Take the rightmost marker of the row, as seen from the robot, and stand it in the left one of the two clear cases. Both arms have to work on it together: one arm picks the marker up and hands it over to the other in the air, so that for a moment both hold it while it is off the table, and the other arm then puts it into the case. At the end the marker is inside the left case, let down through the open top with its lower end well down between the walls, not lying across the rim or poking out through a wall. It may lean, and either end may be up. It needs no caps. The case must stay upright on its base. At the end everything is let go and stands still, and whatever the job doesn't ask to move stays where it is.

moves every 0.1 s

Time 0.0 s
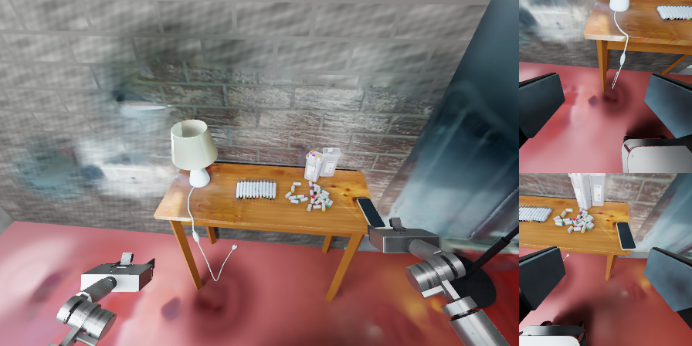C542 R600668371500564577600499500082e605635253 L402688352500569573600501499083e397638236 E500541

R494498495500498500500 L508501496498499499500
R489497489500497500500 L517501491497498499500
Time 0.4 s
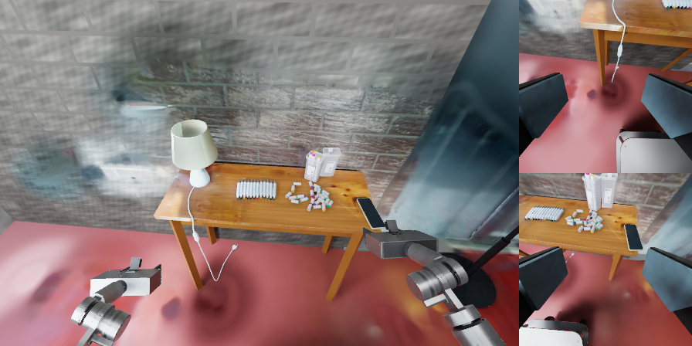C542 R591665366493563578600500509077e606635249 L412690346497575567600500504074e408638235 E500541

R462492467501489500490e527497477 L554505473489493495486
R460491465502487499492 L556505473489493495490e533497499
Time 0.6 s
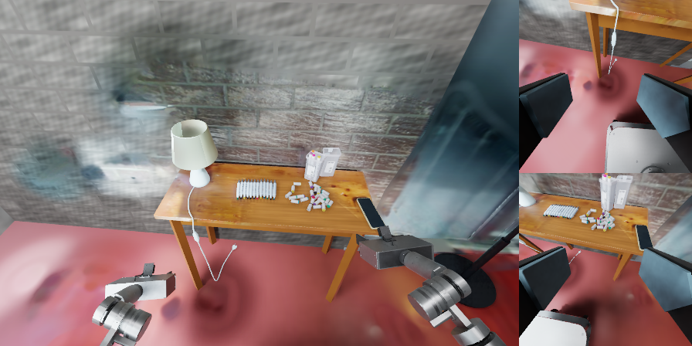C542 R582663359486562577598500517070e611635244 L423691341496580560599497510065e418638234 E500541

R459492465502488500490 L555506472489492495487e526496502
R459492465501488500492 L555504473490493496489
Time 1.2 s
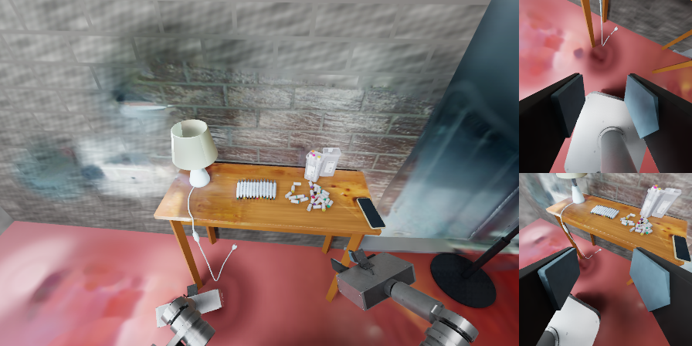C542 R554657337464559572590501544051e616634235 L458697321495593535596494529039e432635240 E500541

R461491467501488500490e508497499 L552504474490494496487
R463492469501489500493e511496504 L549504476490493496490e502495533
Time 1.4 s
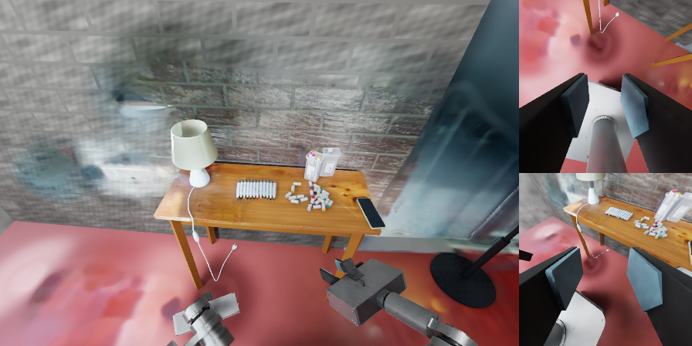C542 R544655329457558569585501553045e617634235 L470698315497596527594494535030e434634246 E500541

R475495478501492500495 L535502484493495498493e500496529
R486496486501495500500 L522500492497498499495
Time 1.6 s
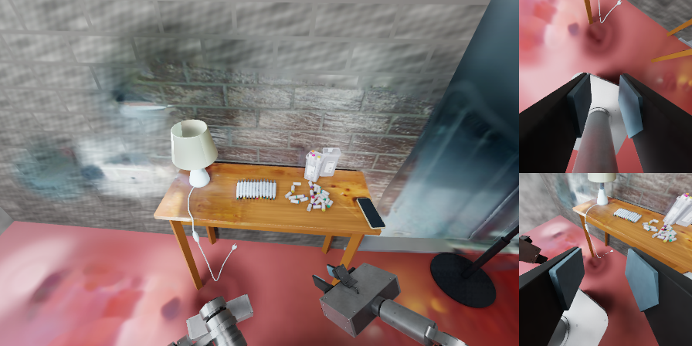C542 R540654326453557567582501557042e618633236 L476699312497597522593495538026e434633251 E500541

R494498492 L510499495
R499500498e506498504 L503498499
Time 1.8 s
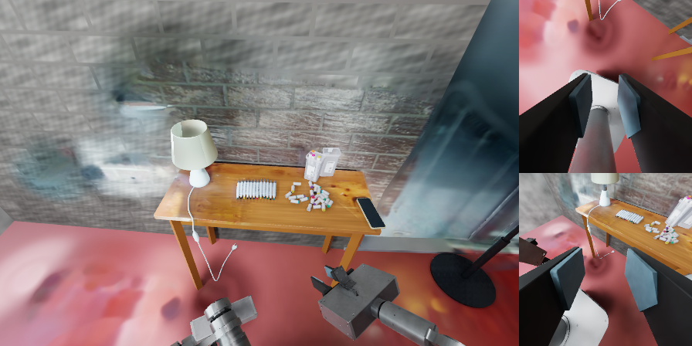C542 R538654325452557567581501558041e618633236 L478699311497598521592495538025e435632252 E500541

Re506498505 Le497500504
R502500499 Le497500504
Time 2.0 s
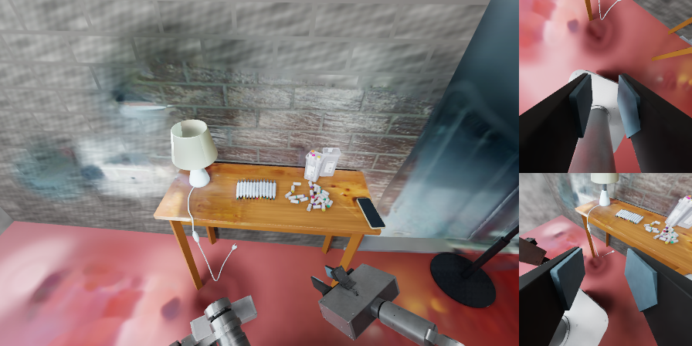C542 R539654325452557567581501558041e619633237 L478699311497598521592495538025e434632252 E500541

R501500498
hold
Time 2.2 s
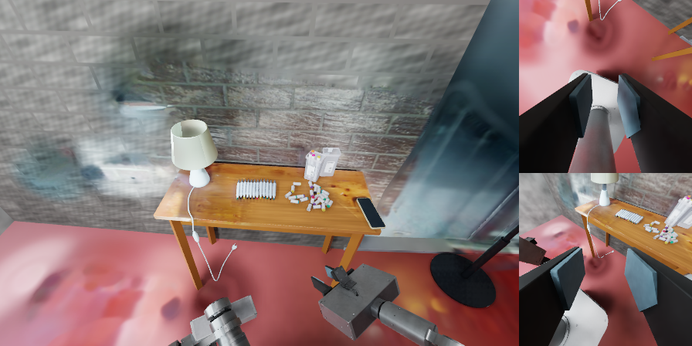C542 R539654325452557567581500558041e619633237 L478699311497598521592495538025e434632253 E500541

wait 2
B505501498
B510502496
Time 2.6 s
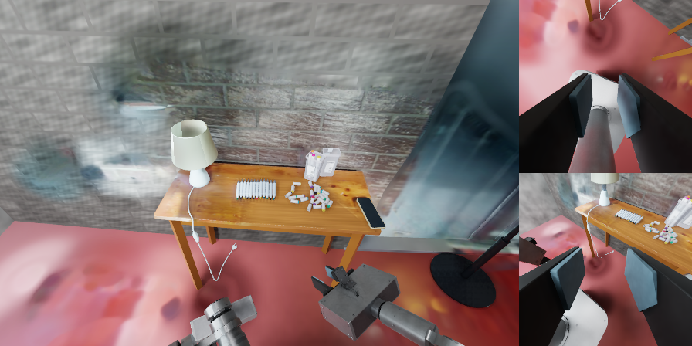C542 R539654324452557567581500558041e619633237 L478699311497598521592495538025e434632253 E500541

B514503495
B518504493
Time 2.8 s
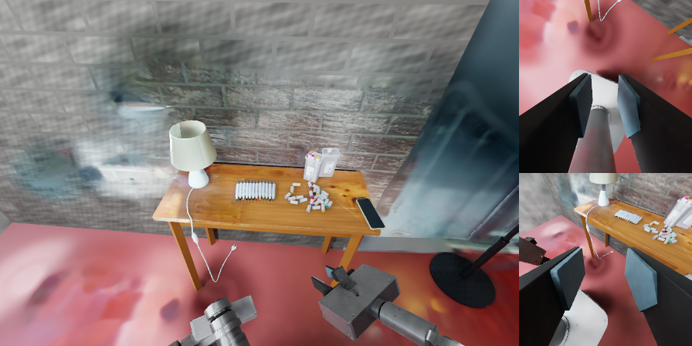C542 R539654324452557567581500558041e619633237 L478699311497598521592495538025e434632253 E500541

B518504493
B519504492
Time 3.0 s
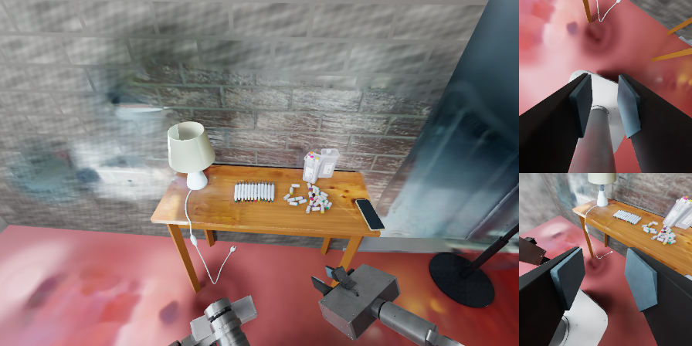C542 R539654324452557567581500558041e619633237 L478699311497598521592495538025e434632253 E500541

B519504492
B519505492
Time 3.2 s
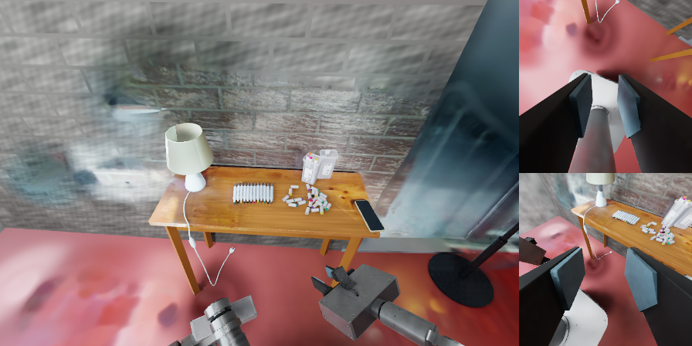C542 R539654324452557567581500558041e619633237 L478699311497598521592495538025e434632253 E500541

B518505493
B518505493
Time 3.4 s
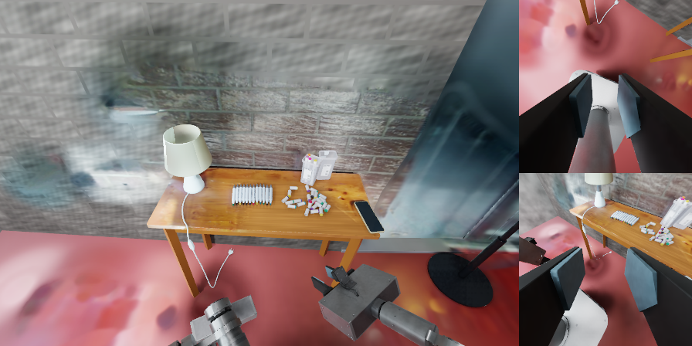C542 R539654324452557567581500558041e619633237 L478699311497598521592495538025e434632253 E500541

B518505493
B518504493
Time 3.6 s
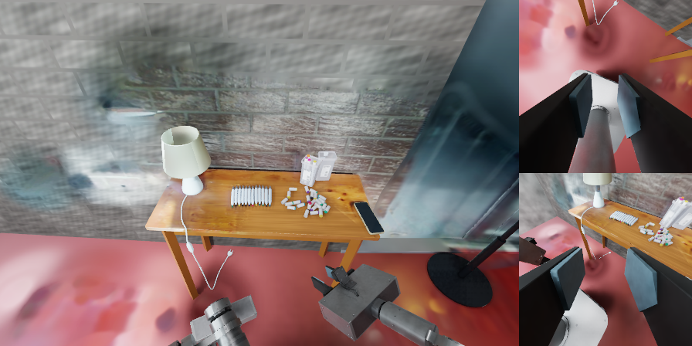C542 R539654324452557567581500558041e619633237 L478699311497598521592495538025e434632253 E500541

B519504492
B519504492
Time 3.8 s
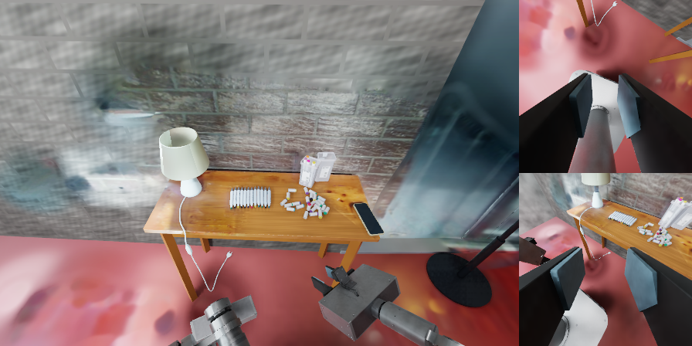C542 R539654324452557567581500558041e619633237 L478699311497598521592495538025e434632253 E500541

B519505492
B518505493
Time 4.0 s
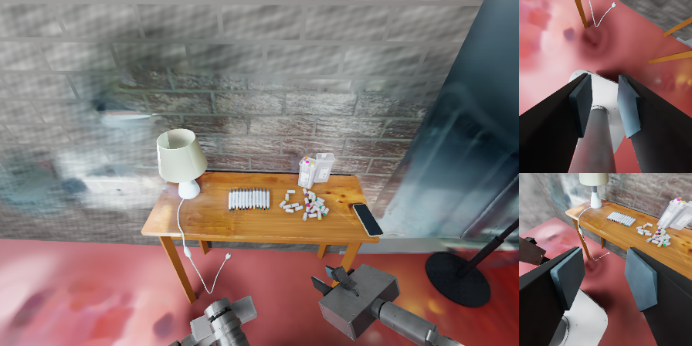C542 R539654324452557567581500558041e619633237 L478699311497598521592495538025e434632253 E500541

B518505493
B518504493
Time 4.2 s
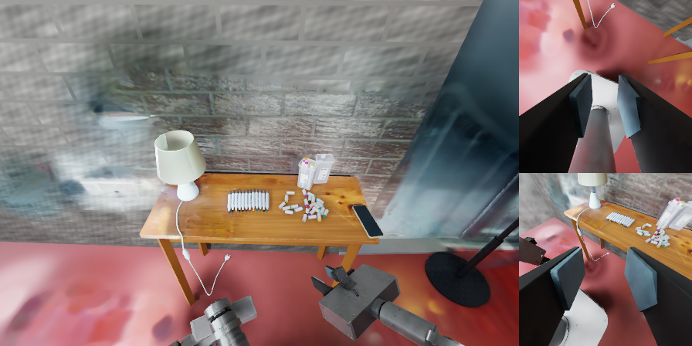C542 R539654324452557567581500558041e619633237 L478699311497598521592495538025e434632253 E500541

B518504493
B519504492
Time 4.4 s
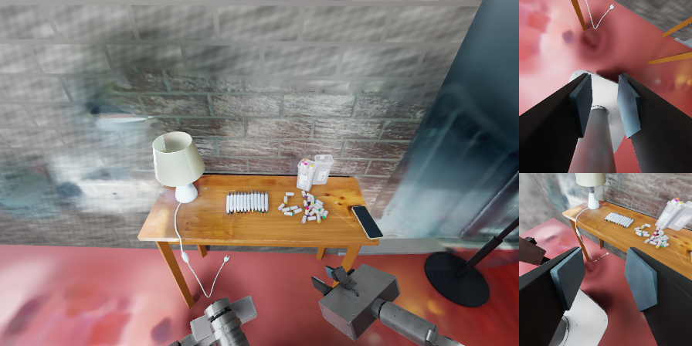C542 R539654324452557567581500558041e619633237 L478699311497598521592495538025e434632253 E500541

B519505492
B519505492
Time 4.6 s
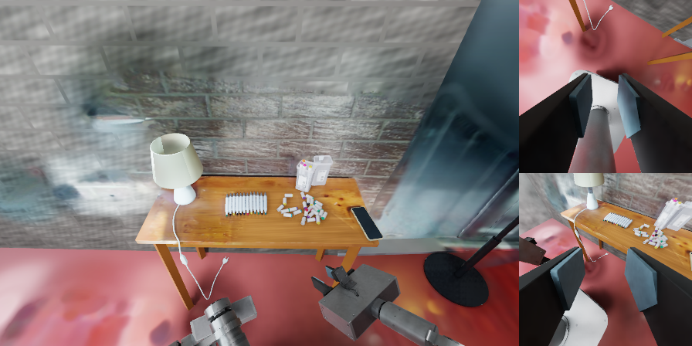C542 R539654324452557567581500558041e619633237 L478699311497598521592495538025e434632253 E500541

B518505492
B518505493
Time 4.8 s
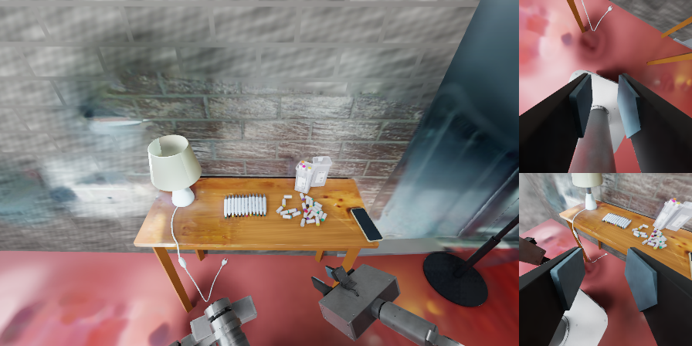C542 R539654324452557567581500558041e619633237 L478699311497598521592495538025e434632253 E500541

B518504493
B518504493
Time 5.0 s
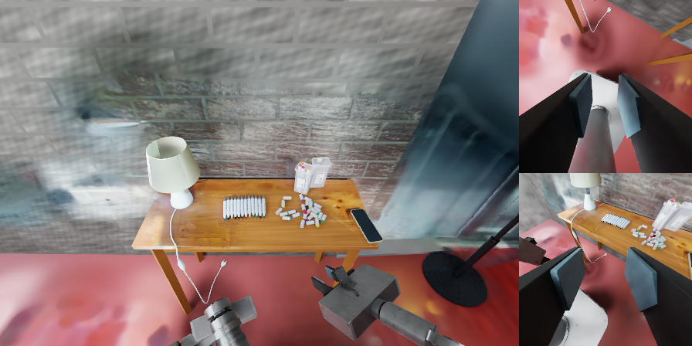C542 R539654324452557567581500558041e619633237 L478699311497598521592495538025e434632253 E500541

B519504493
B519505492
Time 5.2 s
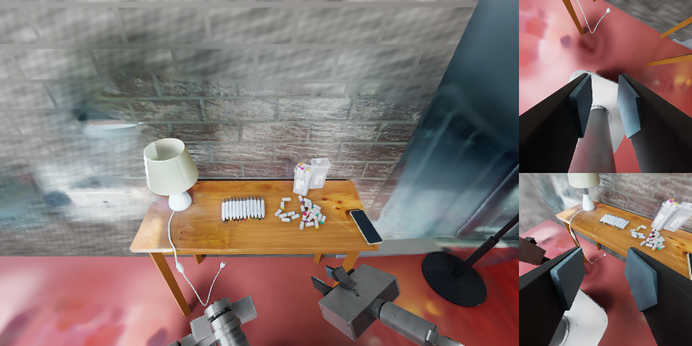C542 R539654324452557567581500558041e619633237 L478699311497598521592495538025e434632253 E500541

B519505492
B518505493
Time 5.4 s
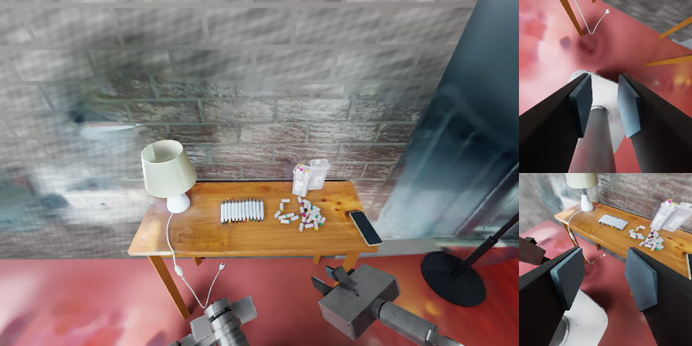C542 R539654324452557567581500558041e619633237 L478699311497598521592495538025e434632253 E500541

B518505493
B518504493
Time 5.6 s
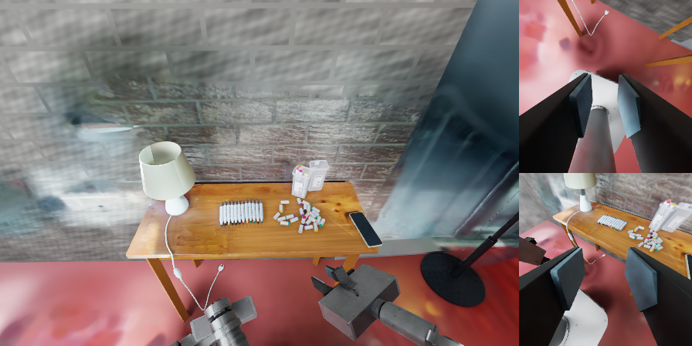C542 R539654324452557567581500558041e619633237 L478699311497598521592495538025e434632253 E500541

B518504492
B518504492
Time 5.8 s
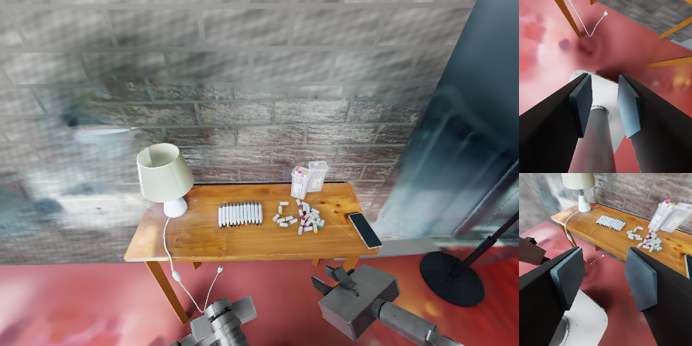C542 R539654324452557567581500558041e619633237 L478699311497598521592495538025e434632253 E500541

B518505492
B518505493
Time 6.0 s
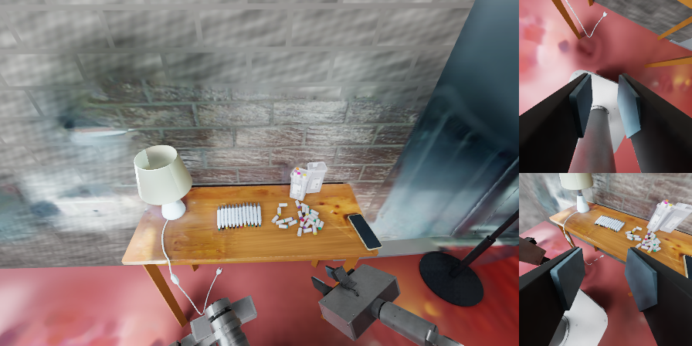C542 R539654324452557567581500558041e619633237 L478699311497598521592495538025e434632253 E500541

B519505493
B519505493
